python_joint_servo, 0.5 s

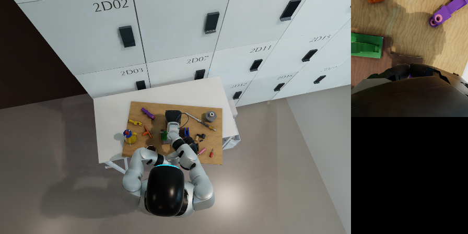R joints -64 9 54 67 -25 35 -2, 398 34 51, 2 25 -97, 95 29 10, 0, tips -25 84 130, -23 89 123, -55 42 57. L joints -58 7 -114 17 64 50 -6, 281 -79 30, 51 10 -85, 19 -98 -1, 13, tips 24 71 127, 29 93 125, 56 43 50. Camera -14 -21 1181, 36 2 -93, 8 -100 1
right.servo_j([-1.115, 0.158, 0.949, 1.163, -0.444, 0.611, -0.034])
right.gripper.move(0.000)
right.move_thumb(-0.025, 0.084, 0.130)
right.move_index(-0.023, 0.089, 0.123)
right.move_middle(-0.055, 0.042, 0.057)
left.servo_j([-1.006, 0.115, -1.984, 0.289, 1.110, 0.866, -0.097])
left.gripper.move(0.013)
left.move_thumb(0.024, 0.071, 0.127)
left.move_index(0.029, 0.093, 0.125)
left.move_middle(0.056, 0.043, 0.050)

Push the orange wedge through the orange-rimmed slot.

right.servo_j([-1.077, 0.152, 0.950, 1.164, -0.433, 0.608, -0.022])
left.servo_j([-1.006, 0.115, -1.974, 0.300, 1.098, 0.851, -0.080])
left.gripper.move(0.000)
